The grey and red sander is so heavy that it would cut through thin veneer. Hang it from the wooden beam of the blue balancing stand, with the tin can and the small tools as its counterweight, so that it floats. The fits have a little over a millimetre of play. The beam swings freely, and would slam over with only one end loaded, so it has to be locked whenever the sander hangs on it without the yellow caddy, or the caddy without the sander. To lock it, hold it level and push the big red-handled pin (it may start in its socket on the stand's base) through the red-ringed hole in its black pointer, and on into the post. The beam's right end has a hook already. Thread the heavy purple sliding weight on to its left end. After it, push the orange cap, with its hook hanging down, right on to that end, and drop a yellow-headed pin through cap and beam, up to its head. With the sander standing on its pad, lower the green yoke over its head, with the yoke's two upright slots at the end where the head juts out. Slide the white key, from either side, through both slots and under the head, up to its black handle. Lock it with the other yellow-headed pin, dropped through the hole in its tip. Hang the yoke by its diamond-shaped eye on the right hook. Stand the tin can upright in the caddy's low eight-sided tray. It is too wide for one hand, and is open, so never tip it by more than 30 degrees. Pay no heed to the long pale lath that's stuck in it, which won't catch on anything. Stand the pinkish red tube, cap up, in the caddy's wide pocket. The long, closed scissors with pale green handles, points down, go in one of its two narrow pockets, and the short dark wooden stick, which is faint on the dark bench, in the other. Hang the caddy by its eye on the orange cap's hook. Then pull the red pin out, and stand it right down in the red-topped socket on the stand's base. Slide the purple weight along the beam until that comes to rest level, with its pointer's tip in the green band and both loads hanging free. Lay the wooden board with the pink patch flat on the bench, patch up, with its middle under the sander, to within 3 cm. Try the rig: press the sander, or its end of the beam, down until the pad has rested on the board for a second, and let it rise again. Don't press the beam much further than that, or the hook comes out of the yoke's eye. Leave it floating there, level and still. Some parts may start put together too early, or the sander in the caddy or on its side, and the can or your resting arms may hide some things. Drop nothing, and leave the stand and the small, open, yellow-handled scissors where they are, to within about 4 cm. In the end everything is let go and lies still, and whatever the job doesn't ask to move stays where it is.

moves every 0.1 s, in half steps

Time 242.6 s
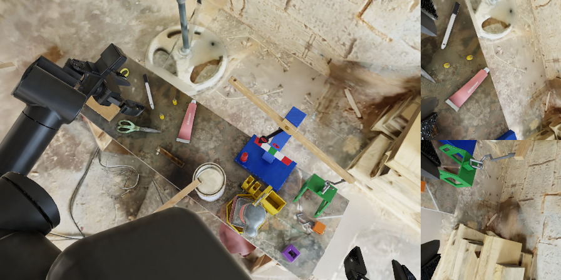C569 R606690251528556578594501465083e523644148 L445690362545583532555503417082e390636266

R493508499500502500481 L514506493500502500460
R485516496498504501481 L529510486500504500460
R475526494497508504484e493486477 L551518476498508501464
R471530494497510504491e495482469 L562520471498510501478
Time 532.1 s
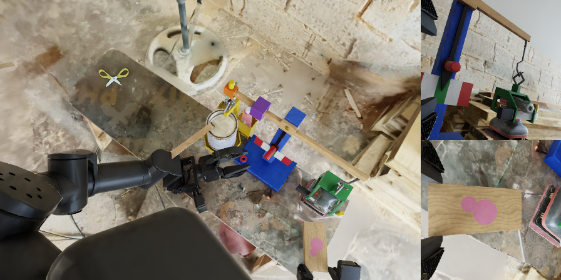C569 R585744238502586551600503491072e591615161 L535702314596484521520596482083e424647280

R509510500e491512495
R506510499501502497490
R511508499
R509508500500502496490
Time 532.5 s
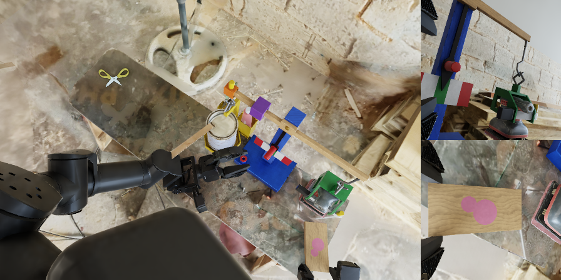C569 R586746238504586551599501490072e589617160 L535702314596484521520596482083e424647280

R510508502
R505506502
R504504500
hold
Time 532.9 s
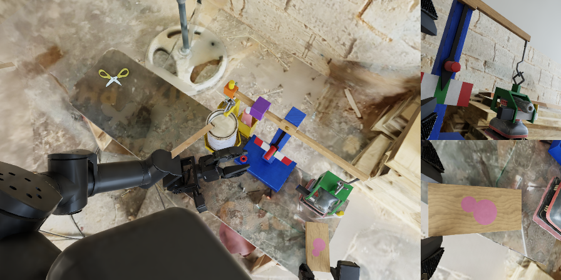C569 R587747238505586551599500489072e589618161 L535702314596484521520596482083e424647280

hold
hold
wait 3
L500500500500500500460
L500500500500500500460
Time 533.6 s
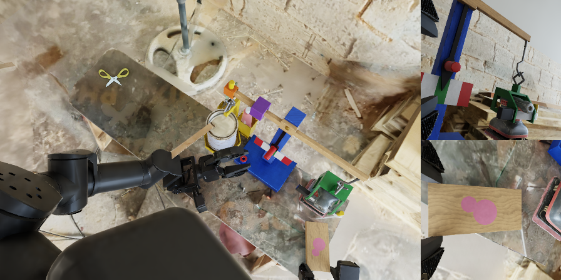C569 R587747238505586551599500489072e589618161 L535702314596484521520596482072e424647280

L500500500500500500464
L500500500500500500478
L500500500500500500494
hold
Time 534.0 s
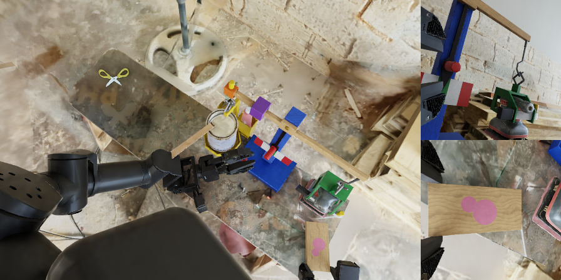C569 R587747238505586551599500489072e589618161 L535702314596484521520596482043e424647280

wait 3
L518496505503500496500
L533494509506500495500
L539492508505502497500
L532496507
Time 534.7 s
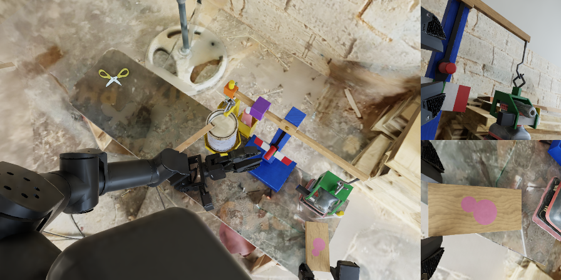C569 R587747238505586551599500489072e589618161 L540701316596481520523596485043e430647281

L525498506502500499500
L521498503
L514500502
L511500504
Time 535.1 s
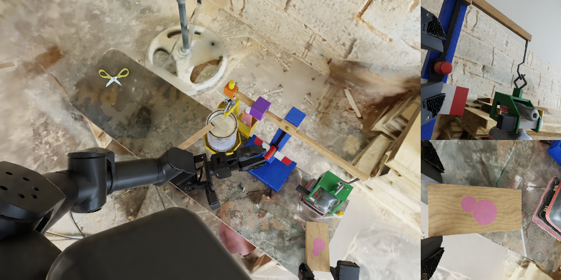C569 R587747238505586551599500489072e589618161 L544700317596480521524596485043e434648281

L510500502
L510500502
L510500502
L510500502
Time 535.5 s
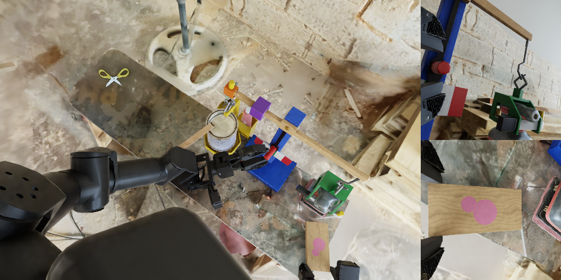C569 R587747238505586551599500489072e589618161 L546700317596480520524596485043e436647282

L510500502
L506502504
L504502503
hold
